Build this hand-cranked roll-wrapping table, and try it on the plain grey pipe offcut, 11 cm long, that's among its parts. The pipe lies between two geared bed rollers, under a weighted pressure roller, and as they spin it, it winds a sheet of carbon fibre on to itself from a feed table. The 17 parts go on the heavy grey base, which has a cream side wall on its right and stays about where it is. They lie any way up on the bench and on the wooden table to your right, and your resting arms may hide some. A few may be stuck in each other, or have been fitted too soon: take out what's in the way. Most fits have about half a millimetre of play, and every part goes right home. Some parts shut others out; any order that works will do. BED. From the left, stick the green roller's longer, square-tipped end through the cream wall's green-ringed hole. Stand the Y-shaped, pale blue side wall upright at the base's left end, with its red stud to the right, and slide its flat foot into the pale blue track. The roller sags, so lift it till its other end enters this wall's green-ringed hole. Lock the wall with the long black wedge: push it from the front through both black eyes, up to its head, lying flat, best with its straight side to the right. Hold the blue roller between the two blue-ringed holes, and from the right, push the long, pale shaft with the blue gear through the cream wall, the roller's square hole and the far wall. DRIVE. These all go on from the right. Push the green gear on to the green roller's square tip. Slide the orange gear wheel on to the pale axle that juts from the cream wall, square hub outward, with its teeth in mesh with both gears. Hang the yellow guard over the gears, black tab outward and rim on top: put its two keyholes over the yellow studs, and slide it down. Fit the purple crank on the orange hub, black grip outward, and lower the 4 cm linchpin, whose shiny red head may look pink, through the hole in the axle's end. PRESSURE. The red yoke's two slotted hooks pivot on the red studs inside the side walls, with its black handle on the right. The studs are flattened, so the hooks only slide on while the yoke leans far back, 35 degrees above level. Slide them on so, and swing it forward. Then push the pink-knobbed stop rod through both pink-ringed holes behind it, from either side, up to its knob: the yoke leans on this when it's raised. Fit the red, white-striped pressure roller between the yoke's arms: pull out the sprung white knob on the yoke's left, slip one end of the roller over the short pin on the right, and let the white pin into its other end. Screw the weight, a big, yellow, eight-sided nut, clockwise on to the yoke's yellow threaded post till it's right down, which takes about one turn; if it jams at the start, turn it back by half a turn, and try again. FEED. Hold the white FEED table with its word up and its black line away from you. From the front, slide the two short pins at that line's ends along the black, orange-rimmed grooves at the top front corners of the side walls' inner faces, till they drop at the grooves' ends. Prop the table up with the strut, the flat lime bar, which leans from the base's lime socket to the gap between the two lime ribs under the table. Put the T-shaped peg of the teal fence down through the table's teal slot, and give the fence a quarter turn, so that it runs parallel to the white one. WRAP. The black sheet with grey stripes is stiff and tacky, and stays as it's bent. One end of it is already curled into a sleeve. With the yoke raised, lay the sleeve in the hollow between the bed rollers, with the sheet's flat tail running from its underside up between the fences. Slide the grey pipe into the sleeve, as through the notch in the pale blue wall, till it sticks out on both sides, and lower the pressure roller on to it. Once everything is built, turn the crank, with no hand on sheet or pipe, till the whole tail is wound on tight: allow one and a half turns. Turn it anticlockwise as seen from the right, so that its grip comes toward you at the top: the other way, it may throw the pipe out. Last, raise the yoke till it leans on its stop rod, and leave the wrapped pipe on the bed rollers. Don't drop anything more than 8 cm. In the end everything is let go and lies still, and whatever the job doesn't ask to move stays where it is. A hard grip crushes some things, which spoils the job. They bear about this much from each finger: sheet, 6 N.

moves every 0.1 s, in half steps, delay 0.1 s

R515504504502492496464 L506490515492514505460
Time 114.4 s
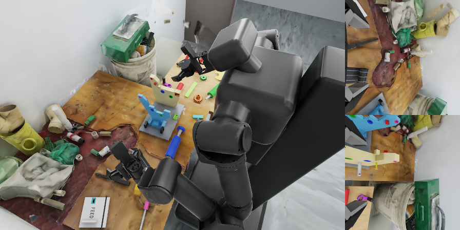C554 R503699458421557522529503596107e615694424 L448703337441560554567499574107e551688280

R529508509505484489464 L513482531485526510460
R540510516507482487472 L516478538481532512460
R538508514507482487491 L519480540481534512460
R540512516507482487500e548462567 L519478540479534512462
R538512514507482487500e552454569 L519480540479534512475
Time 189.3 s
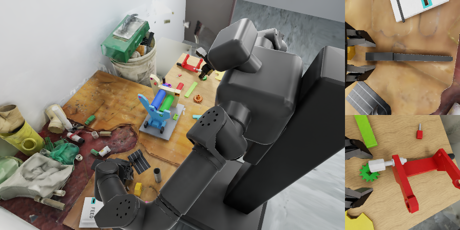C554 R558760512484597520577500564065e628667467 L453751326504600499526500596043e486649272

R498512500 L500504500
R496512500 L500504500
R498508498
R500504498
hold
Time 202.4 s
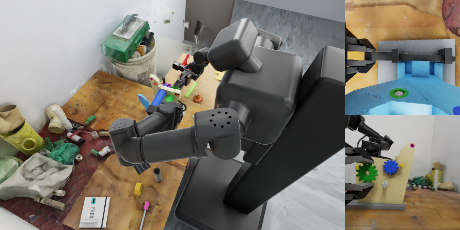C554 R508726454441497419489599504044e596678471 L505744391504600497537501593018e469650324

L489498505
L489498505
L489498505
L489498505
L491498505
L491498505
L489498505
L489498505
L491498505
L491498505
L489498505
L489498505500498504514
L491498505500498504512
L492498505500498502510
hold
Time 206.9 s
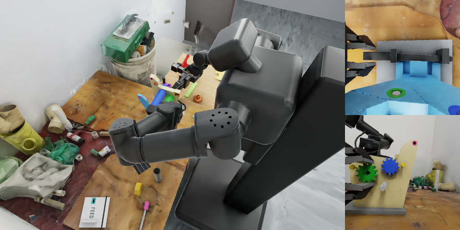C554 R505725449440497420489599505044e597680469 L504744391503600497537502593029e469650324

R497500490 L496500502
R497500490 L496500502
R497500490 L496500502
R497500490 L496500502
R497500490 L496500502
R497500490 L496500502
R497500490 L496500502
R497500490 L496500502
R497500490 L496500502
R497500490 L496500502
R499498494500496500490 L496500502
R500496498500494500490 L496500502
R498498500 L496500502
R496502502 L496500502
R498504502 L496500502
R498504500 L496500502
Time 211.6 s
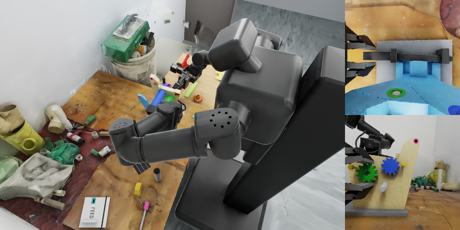C554 R505725447443498418490599504044e596680469 L504744391503600497537502593029e469650324

R500502498497500492490 L496500502
R500500498497500492490 L496500502
R498500498497500492490 L496500502
R498502500497500492490 L496500502
R498502500497500492490 L496500502
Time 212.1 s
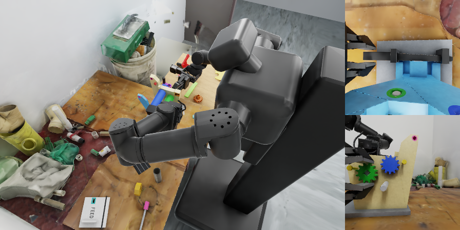C554 R505725447443499418496600501044e595680469 L504744391503600497537502593029e469650324

R500500498497500492490 L496500502
R500500498497500492490 L496500502
R500500498497500492490 L496500502
R500502500497500492490 L496500502
R500502498497500492490 L496500502
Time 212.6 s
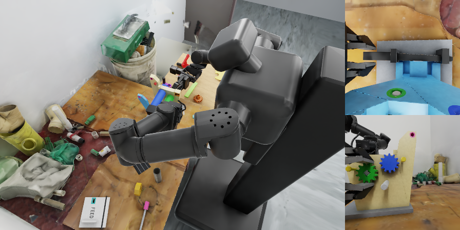C554 R505725446442500418502600499044e594680470 L504744391503600497537502593029e469650324

R498502498497500490490 L496500502
R500500498497498490490e493490513 L496500502
R500500500497498492490e494486515 L496500502
L496500502
L496500502
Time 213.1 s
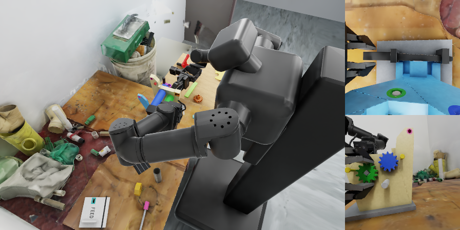C554 R504725446443502418508600496044e592679471 L504744391503600497537502593029e469650324

L496500502
L496500502
L496500502
L496500502
L496500502
L496500502
L496500502
L496500502
L496500502
L496500502
L496500502
R500502500500500500514 L496500502
R500502500500500500511 L496500502
R500500500500502500509 L496500502
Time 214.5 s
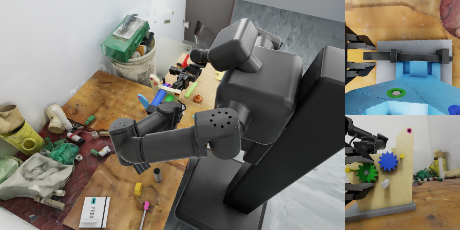C554 R505726446443502418509600497052e592679471 L504744391503600497537502593029e469650324

L496500502
L496500502
L496500502
L496500502
L496500502
L496500502
L496500502
L496500502
L496500502
L496500502
L496500502
L496500502
L496500502
L496500502
L496500502
L496500502
L496500502
R517500522 L496470502
R531500547 L496440500
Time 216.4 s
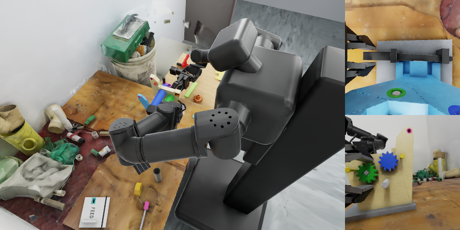C554 R505725447443501418508600495054e593678472 L504743391503600496537502593029e469649323

R534504553 L496434502
R533506541513494505500 L478456480498488504540
R536510532519488510500 L459474458497476508540
R527506525517490508500 L471488455496480504540
R522508514517490508517 L474496451494480505525
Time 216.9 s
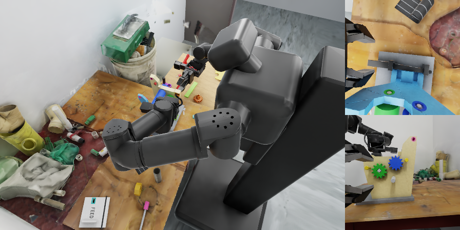C554 R514727457447507416504600506054e596673476 L497732386499600496524504597071e467644316

R523508509521486512517 L466502443493474507514
R521508506519488508511 L472504449494478505505
R519508506517488508500 L472504449494478505500
R523512507521486510500 L466504443495474507500
R521508508517488508500 L470504449495478507500
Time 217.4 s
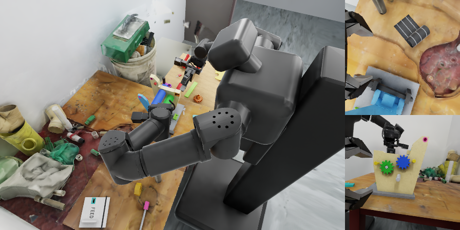C554 R518729459455518412492597524070e599670479 L486732374493599492500508600085e468643306

R521508508517488510500 L472504449494478505500e501486474
R523510507521486512500 L468504445495474507500e503484472
R521508506517488508500 L470504451495478507500
R521508506517488508500 L472504451494478505500
R523510507521488510500 L466504443492474505500
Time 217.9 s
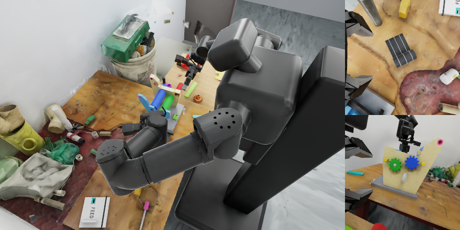C554 R522731460462528412480590538070e603666481 L477733362489598487478511597085e469641298

R521508508519490508500 L470504451494478505500
R521508508519488508500 L468506451495476507500
R523510507521486512500 L464506444495472507500
R519508508517488510500 L470506449494478505500
R521510508517488508500 L472506451494478505500e504490483
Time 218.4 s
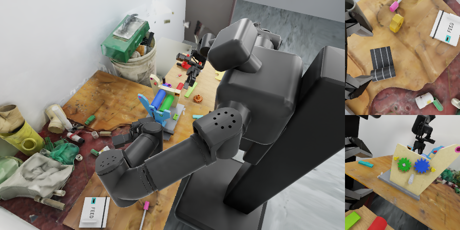C554 R527733462468540414467580550070e607662482 L466733350486597480456512589085e471640291

R521510510521486510500 L466506445495472507500e504492483
R521510508519490508500 L468504451494476505500
R521508508519490508500 L470506451494476505500
R525510509521486510500 L464504446495474507500
R521508508517488510500 L468506451494478505500
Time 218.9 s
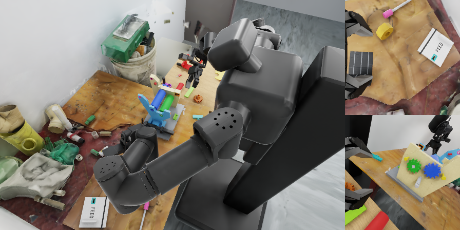C554 R532736464473553420453566559070e611657484 L456734338484595473436511576085e473639287

R521510508519488508500 L469506453494476505500
R523512509521486510500 L464506450495472507500
R519508508517488508500 L471506453497476506500
R521510508519490508500 L471506453497476506500
R521508510521486512500 L466506447495472507500
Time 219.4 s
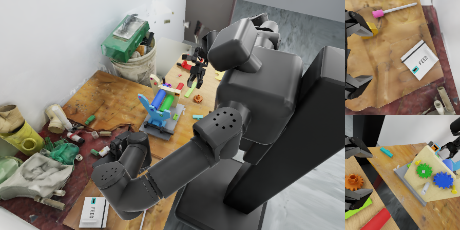C554 R536738466475564427442550564070e615651485 L446735326485593466420508559085e475639284

R523508507517488508500 L469506453496476504500
R523510506519488508500 L469506453496478504500
R523510507521486510500 L464506448495474507500
R521508508517488508500 L471506455494476505500e509518493
R523510507519488508500 L471506455496476504500e509522493
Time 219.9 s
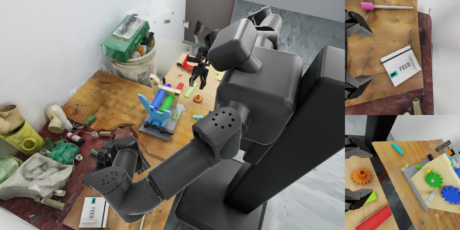C554 R540740468476573436430533564070e617643487 L435735314486590459408504540085e476641282

R523510509521486510500 L468510447497472506500
R523508507517488506500 L471508453497476506500
R525510507519488508500 L469508457496476504500
R523510507519488510500 L467508457496476504500
R525508505517488506500 L469506459494478505500
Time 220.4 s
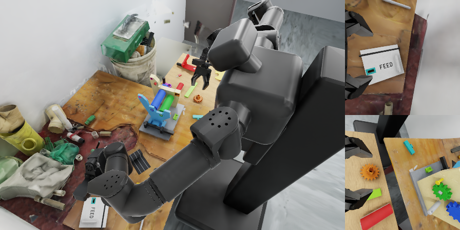C554 R544742470474581448422514560070e617636489 L425736301490588454402498517085e476644283

R516506502510494501500 L488506479496488502500e506522501
R512504501508494501500 L490506485498490502500e508522499
R513506505508494503500 L494510481500488500500
R513504505508494503500 L490508479500490500500
R513504505508494503500 L493506489500492500500
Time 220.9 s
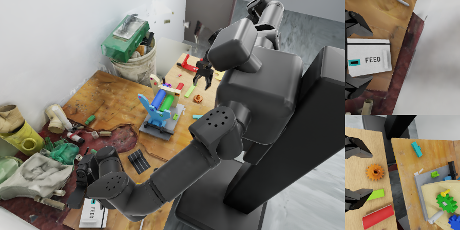C554 R547743471474585454418506557070e616631490 L420736295493587451400495506085e477647284

R510504503506496501500 L497506490498494500500
R508504501504496502500 L497506494498496500500
R506502501 L499508494500496498500
R506502503504498500500 L500506496500496498500
R507504505506498501500 L498506496500496500500e504516502
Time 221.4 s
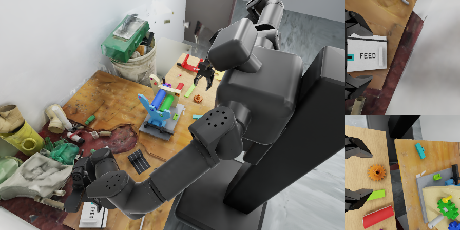C554 R548744471473586456416502555070e615629491 L417736292494586450400493500085e476648285

R508504503504496502500 L500506496500496500500e506516501
R508502501 L506510497
R504502504 L506508503
R505502506 L507506505
R504500504 L507506505
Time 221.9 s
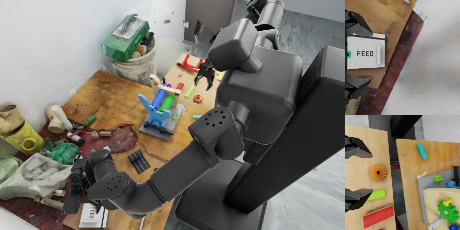C554 R548744471473586457416500554070e615628491 L416736291494586450400492498085e477650285

R504500504 L507506505
L507506505
L504504504
L504502502
L502502502
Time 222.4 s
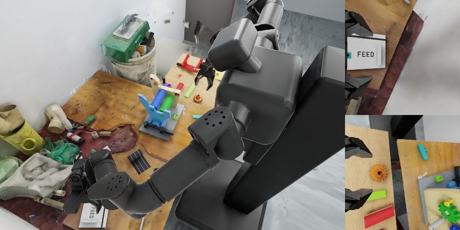C554 R549744472473586457416500553070e615628491 L417736291495586450400493499085e477650285

hold
hold
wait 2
R493522491502500500481
R488540481502498500481
R483534478498498500487
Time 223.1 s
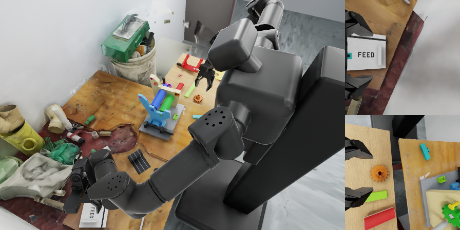C554 R549749470475587458415501552054e616632489 L417737292495586450400493499085e477650285

R483526488
R483522492
R487520489
R491516493
R493514493
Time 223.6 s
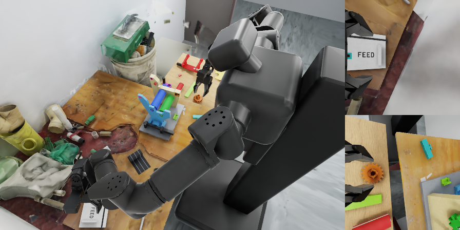C554 R546754467474587457415501552052e619643486 L417737292495586450400493499085e477650285

R494510497
R495508494
R496510496
R495512494
R493512495
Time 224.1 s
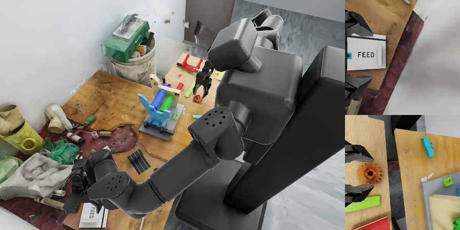C554 R545757466474587457415501552052e619647485 L417737292495586450400493499085e477650285

R496506496
hold
hold
hold
R498500500500500500460
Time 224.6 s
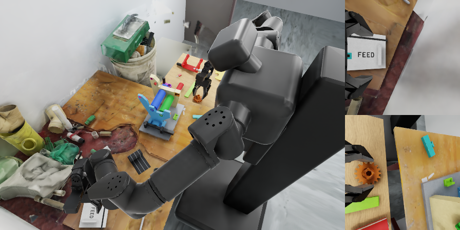C554 R545758465474587457415501552052e620649484 L417737292495586450400493499085e477650285

R498500500500500500460
R500500500500500500461
R502502500500500500475
R502502500500500500475
R502502500500500500475
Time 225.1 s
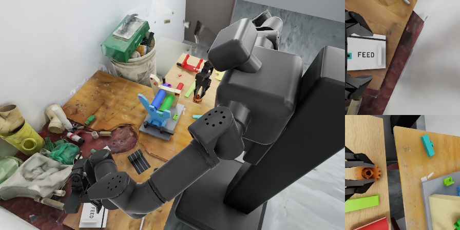C554 R544757465474586457415500552027e619646485 L417737292495586450400493499085e477650285

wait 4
R500462500498502500490
R496424500496504498490
R480416504484508498490
R474432501471512495490
R468452506469516495490
R461460510472518497490
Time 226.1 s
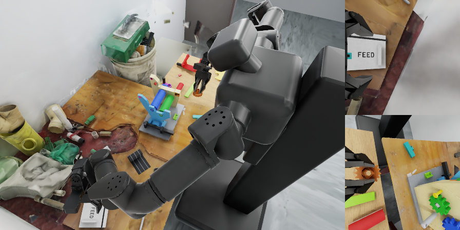C554 R541741465473579444421515559027e617639488 L417737292495586450400493499085e477650285

R460468506470518497490
R462472506468518498490
R460476506468520498490
R461480508470520497490
R461482508470518497490
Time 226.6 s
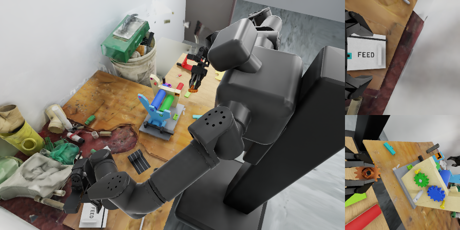C554 R533736466466561428433537564027e617649485 L417737292495586450400493499085e477650285

R461482508468518498490
R460484506467520496490
R462486506469520495490
R462484506470518497490
R463484508468518498490
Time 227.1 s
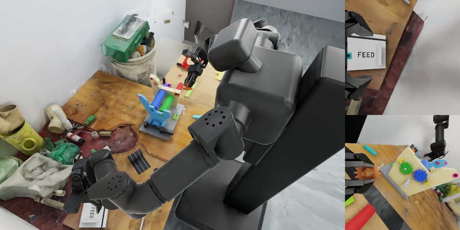C554 R525732467455540420446559560027e613660481 L417737292495586450400493499085e477650285

R463486508467518496490
R463486508467518496490
R462484506468518498490
R462486506468520498490
R465488508467520496490
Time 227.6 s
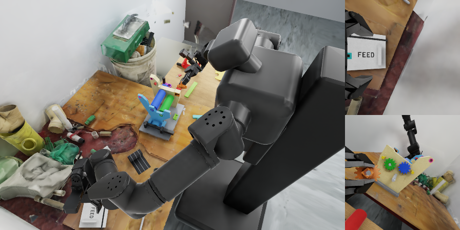C554 R517730468443518420459578546027e607668478 L417737292495586450400493499085e477650285

R465488508469518495490
R463492508469518495490
R463496508468518498490
R467502510470518497490
R471506507475516497490
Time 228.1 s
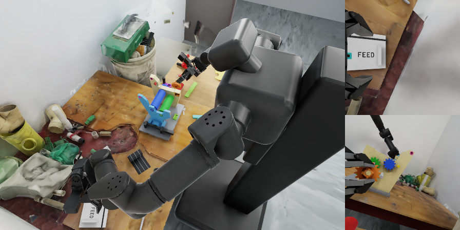C554 R509730469431498428469591527027e600675474 L417737292495586450400493499085e477650285

R477504507480512498490
R485498506490506501490
R487498506492506501490
R487500506490506499490
R486502504488508499490
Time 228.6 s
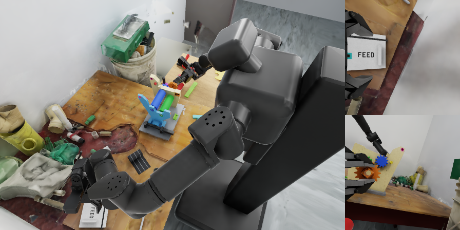C554 R505732469426492433473595517027e596679471 L417737292495586450400493499085e477650285

R485500506488508499490
R485502506488508499490
R487498506492506501490
R492496505
R496494504
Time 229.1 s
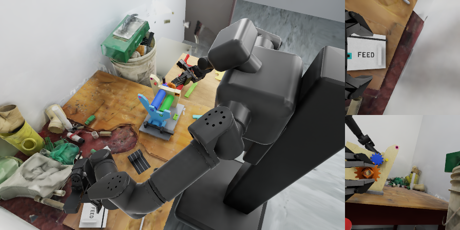C554 R503733470423487438475596511027e593680469 L417737292495586450400493499085e477650285

R496494504
R496494504
R496494504
R498496502
hold
hold
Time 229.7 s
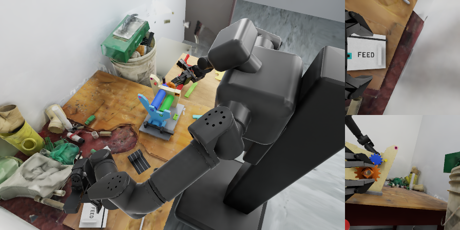C554 R503732470423487438475596511027e592681469 L417737292495586450400493499085e477650285

hold
R495498494498496502490
R493498489498492504490
R490500485501492506490
R492500487500496504490
R495502489
R495502489
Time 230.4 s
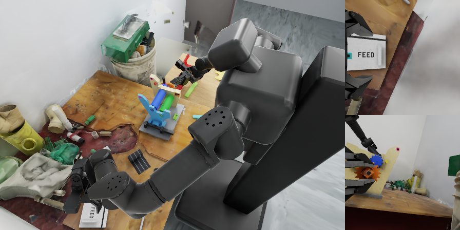C554 R501731468426484435471595509027e589681469 L417737292495586450400493499085e477650285

R497502488
R497502488
R497502492
R498502496
hold
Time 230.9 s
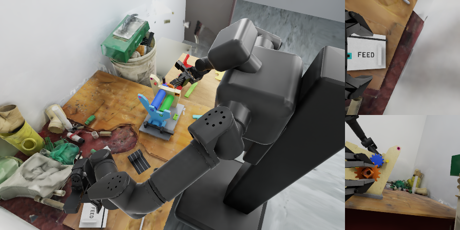C554 R501732466426484435471595509027e590681468 L417737292495586450400493499085e477650285

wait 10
R495502492
R494502487
R494502487
R492502487
R495502492
R495502492
R495502492
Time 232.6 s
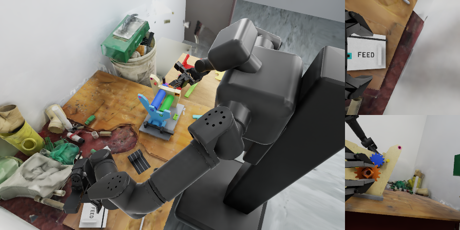C554 R500732463426483435471595509027e590682468 L417737292495586450400493499085e477650285

R497502494
hold
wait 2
R496502496
R495502491
R495502491
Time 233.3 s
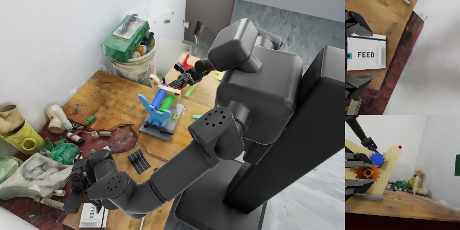C554 R499732462426483435471595509027e591682467 L417737292495586450400493499085e477650285

R495502492
R495502492
R495502491
R493502489
R495502491
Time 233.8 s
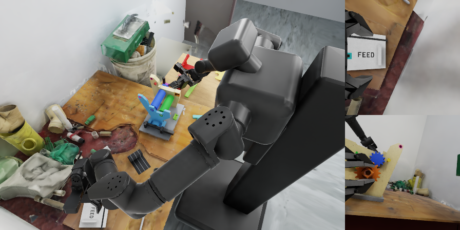C554 R499732461426483435471595509027e592683467 L417737292495586450400493499085e477650285

R495502492
R495502494
R495502494
R495502494
R495502494
R495502494
R495502494
R495502494
R495502494
R495502494
R495502494
R495502494
R496500496
R496500498
R496500498
R494502499
R494504499
R496506498
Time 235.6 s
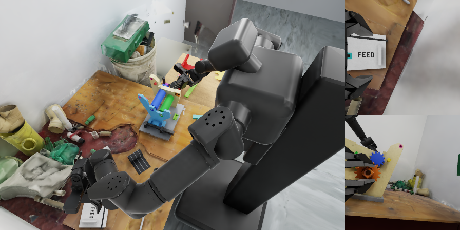C554 R499732460426483435471595509027e592683467 L417737292495586450400493499085e477650285

R498506498
R500506496
R502504496
R504502496
R502500496
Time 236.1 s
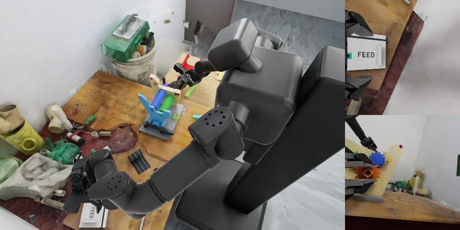C554 R498732460426483435470595509027e592683466 L417737292495586450400493499085e477650285

R502498500
R500498502
R498498504
R496500504
R496502504
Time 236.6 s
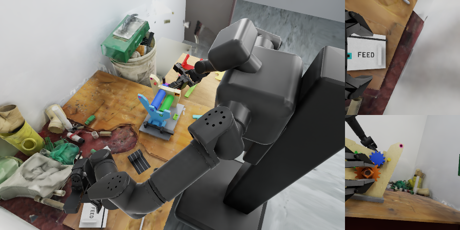C554 R498732460426484435471595509027e592683466 L417737292495586450400493499085e477650285

R496506504
R498508504
R498504502
R500502500
hold
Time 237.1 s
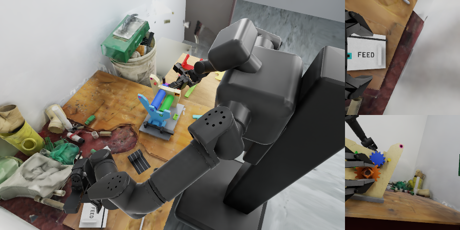C554 R498732460426483435470595508027e591683466 L417737292495586450400493499085e477650285

hold
hold
hold
R497502494
R495502491
R495502489
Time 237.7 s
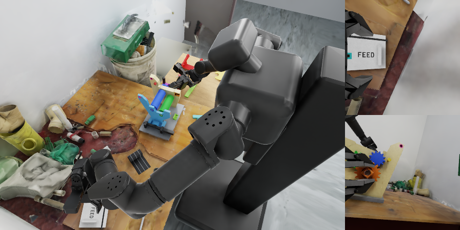C554 R498732459426483435471595509027e592683466 L417737292495586450400493499085e477650285

R495502491
R495502491
R495504489
R495504491
R495502492
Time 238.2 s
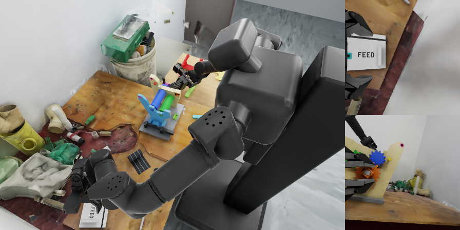C554 R498732458426483435471595509027e592683466 L417737292495586450400493499085e477650285

R495502492
R495502494
R497504494
R497502494
R498502496
R498504496
R498502496
R498502496
R498504496
R498502496
R498502496
R498502496
R498502496
R496500498
R496500498
R494502499
R496504498
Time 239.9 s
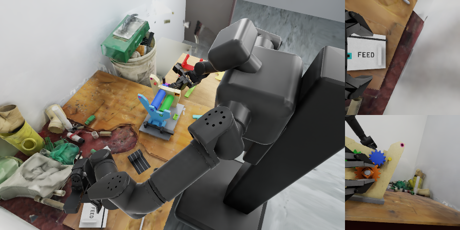C554 R497732457426483435471595509027e592684466 L417737292495586450400493499085e477650285

R496506498
R498506498
R500506498
R502504496
R504502496
